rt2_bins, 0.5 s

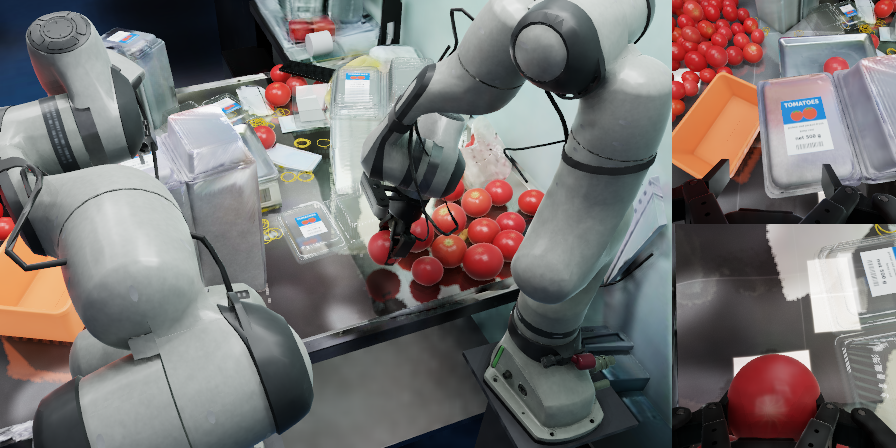R 336 -138 53, 3 31 -95, 100 -9 0, 67. L 353 350 390, 49 0 -87, -1 -100 -1, 88. Camera -538 251 1007, 70 -22 -68, -31 -95 0

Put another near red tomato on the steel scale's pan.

0 128 129 180 128 128 128 176 128 128 128 128 128 128 0
